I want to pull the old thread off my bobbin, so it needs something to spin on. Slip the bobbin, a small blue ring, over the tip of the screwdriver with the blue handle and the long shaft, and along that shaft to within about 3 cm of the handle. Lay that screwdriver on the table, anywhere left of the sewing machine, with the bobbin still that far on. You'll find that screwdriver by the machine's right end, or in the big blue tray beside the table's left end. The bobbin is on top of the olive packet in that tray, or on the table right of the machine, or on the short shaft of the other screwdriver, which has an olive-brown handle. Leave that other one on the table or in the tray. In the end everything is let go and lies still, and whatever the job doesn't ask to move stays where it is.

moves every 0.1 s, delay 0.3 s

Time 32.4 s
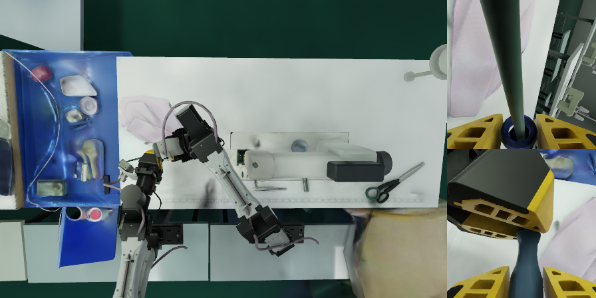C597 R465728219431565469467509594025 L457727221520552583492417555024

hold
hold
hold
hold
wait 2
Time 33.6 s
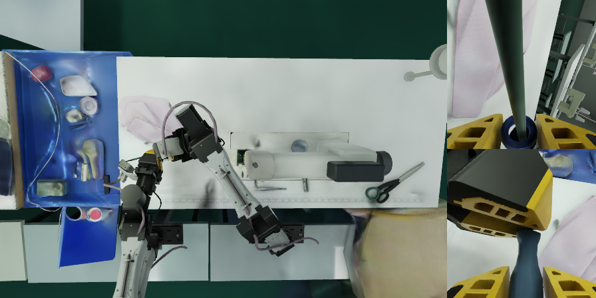C597 R465728219431566469467509594025 L457728221519553582492417555024

L501498501
L501498501
L500498501
L500498501
L500498501
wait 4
L500500500501500500537
L500500500501500500537
L500500500500500500521
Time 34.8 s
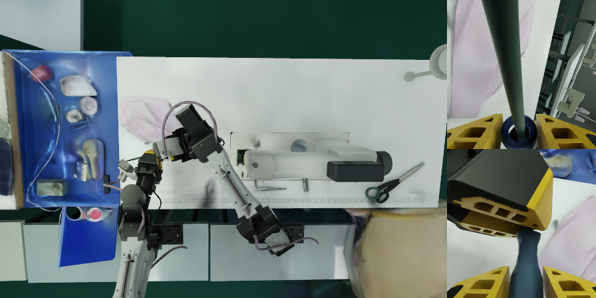C597 R465728219431566470467509594025 L457728221519553583492417555023

hold
hold
hold
hold
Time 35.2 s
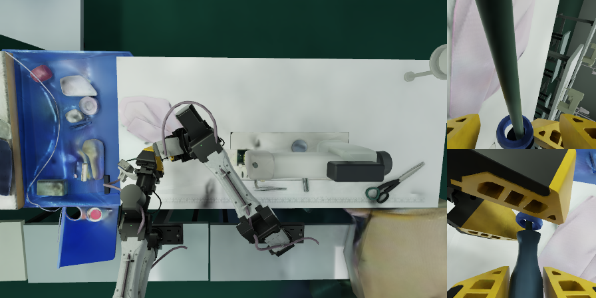C597 R465728219431566470467509594025 L457727221519553583492417555059

hold
L498494488
L496487477
L495477472
L492475472504501501500
R502505488501507502490 L488475481503505506500
R504510476502514503490 L484471491504508510500
R511515459497520500490 L481466502505512515500
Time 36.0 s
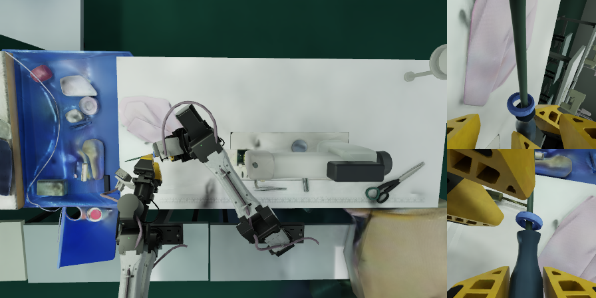C597 R465728219431566470467509594025 L455724213518555582492418556059

R511519452493522498490 L481468505504515519500
R512525453491524497490 L482469507504517521500
R515531456491526497490 L482471507504517522500
R517533459491528496490 L481471507504517522500
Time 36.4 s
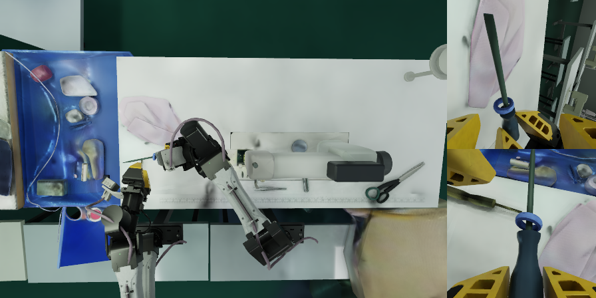C597 R465728214422561486477494597025 L447715210514555583502416555059

R518533462491529496490 L481471507503517522500
R520533467492530494490 L489479505504514516500
R524534471493531491490 L498487504504511509500
R521528485495525491490 L504496501502507503500
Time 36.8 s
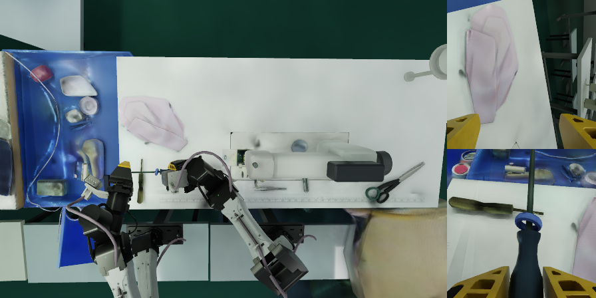C597 R466732199417556502498492600025 L439707212511557581526419553059

R522525492497523491490 L504497500501505500500
R522523495498522491490 L503497500501503500500
R523523490498521491490 L502497500
R519519494499516493490 L502497500
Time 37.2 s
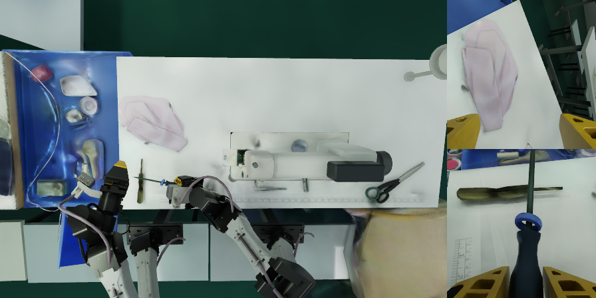C597 R469738189422561517518496598025 L437704214512556582539422548059

R519518497500515494490 L501498500
R519517498500514494490
R518517495500513494490
R517515496500512494490
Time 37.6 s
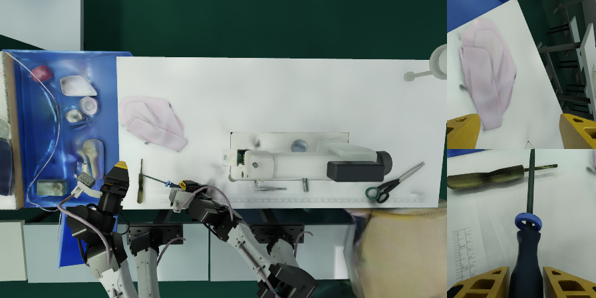C597 R472741185429565527531495595025 L437703214514556582541421547059

R517516496499511494490
R518517496499511494490
R519517495499511494490
R518516496500510494490
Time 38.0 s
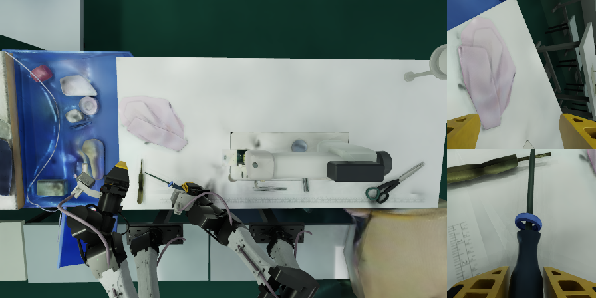C597 R474743183433567533538494592025 L438703213515555582540421546059

R516514499500508495490
R515513500500506496490
R514513500500505496490
R514513499500504496490
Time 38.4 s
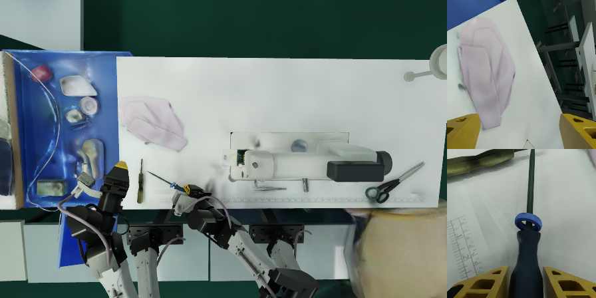C597 R475744182436568536543493590025 L438703213515556582540421546059

R513512499500504496490
R509509500500503497490
R504504500
R502503500
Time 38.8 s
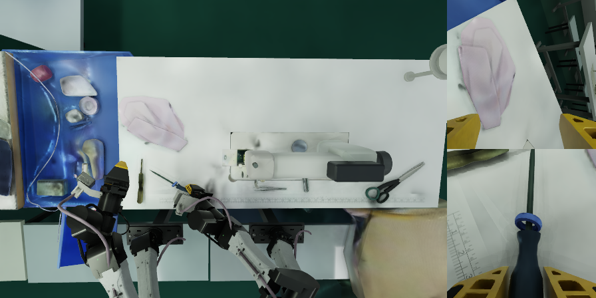C597 R477746182439569538545492589025 L438703213515556582540421546059

R502503499
R501502500
hold
hold
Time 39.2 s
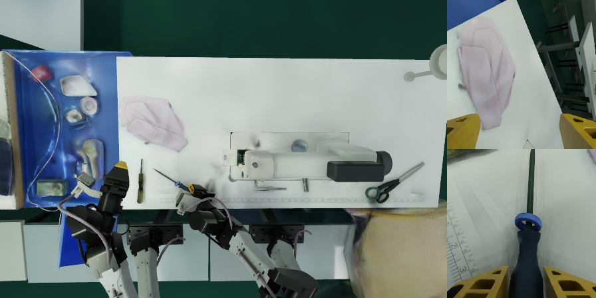C597 R479747182441570539547491588025 L438703213515556582540421546059

hold
R499502500
R499504500
R500507500
R502511499
R503514498498500497490
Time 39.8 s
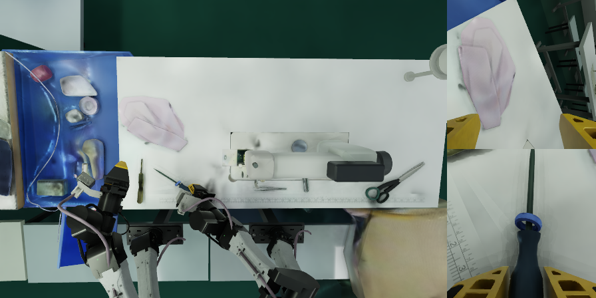C597 R479747182440570539548491588025 L438703213515556582540421546059

R503516498498500497490
R503515499
R503515498
R503515498498500497490
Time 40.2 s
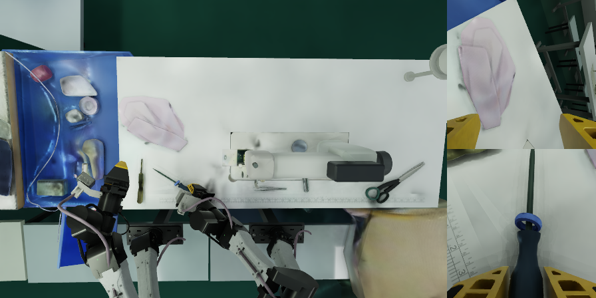C597 R478747182440569540548491587025 L438703213515556582540421546059

R503515498499500497490
R503515498
R503515498
R503516499498500497490
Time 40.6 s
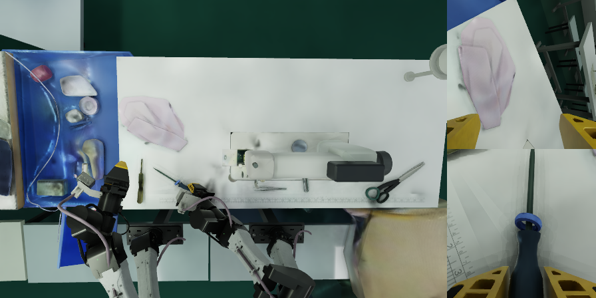C597 R478749182440569540548491587025 L438703213515556582540421546059

R500500500500500500490
R500500500
hold
hold
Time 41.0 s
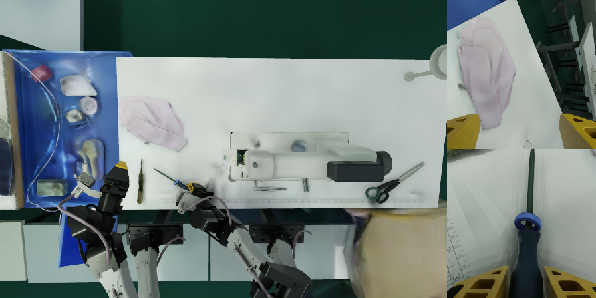C597 R478750182438568540548491587025 L438703213515556582540421546059

R500501500500500500540
R500501500500500500540
R501501500500500500535
R501501500500500500507
hold
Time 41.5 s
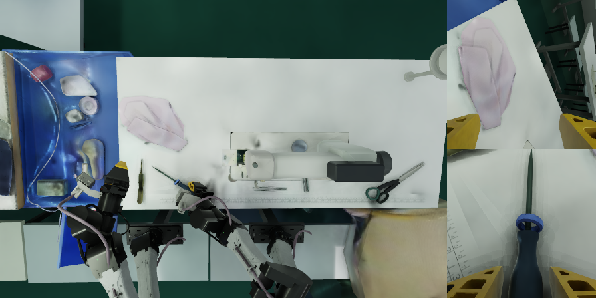C597 R478750182438568540548491587049 L438703213514556582540421546059

hold
hold
hold
hold
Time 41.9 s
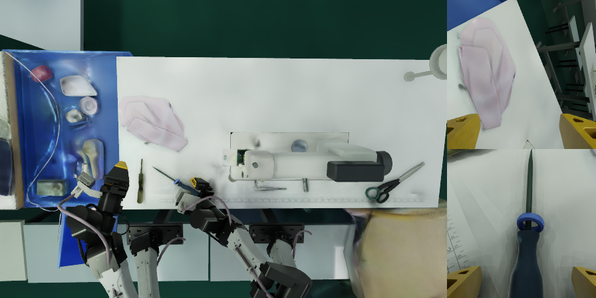C597 R478750182438568541548491587069 L438703213514556582540421546059

hold
R500495500
R500488500
R501480499
R498470500
R500461499501500503500
R500454498501500503500
R501447497502500505500
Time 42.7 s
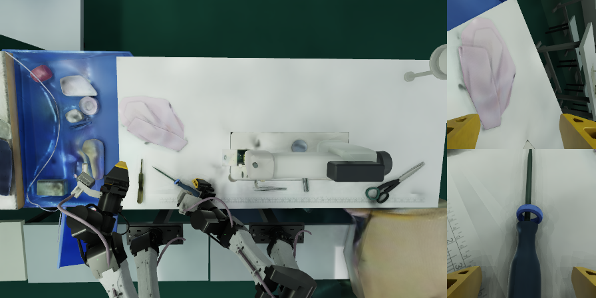C597 R480749181440570540548491587069 L438703213514556582540421546059

R502445496503500506500
R498459497502500506500
R494473501502501505500
R493486502501501503500
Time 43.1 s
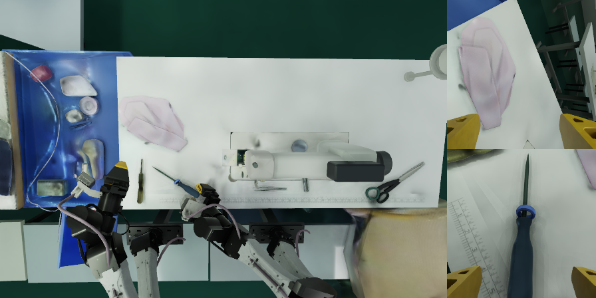C597 R484738179442571539547491588069 L438703213514556582540421546059

R494490502
R494489502
R494489502
R494491502
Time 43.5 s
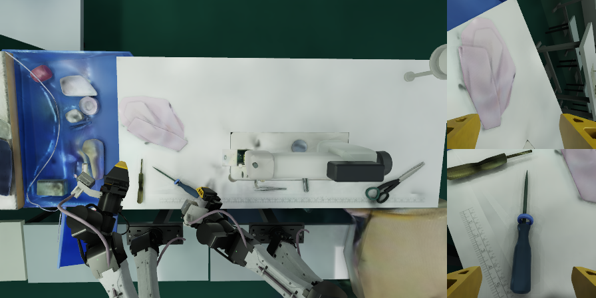C597 R485732178439569540548491587069 L438703213514556582540421546059

R496494501
R498497500
hold
hold
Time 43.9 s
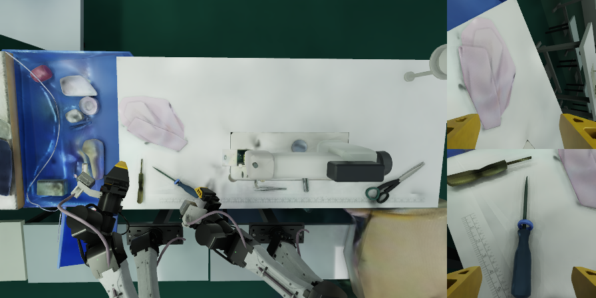C597 R483730179439568540548491587069 L438703213514556582540421546059

hold
hold
hold
hold
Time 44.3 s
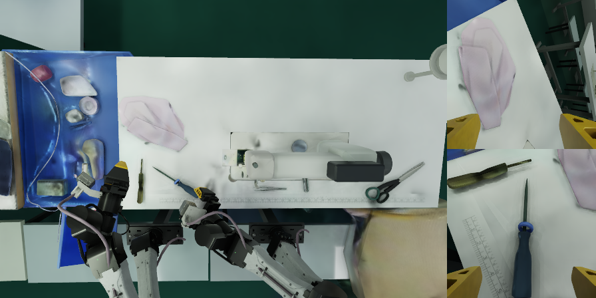C597 R483730179439568541548491587069 L438703213514556582540421546059

hold
hold
hold
hold
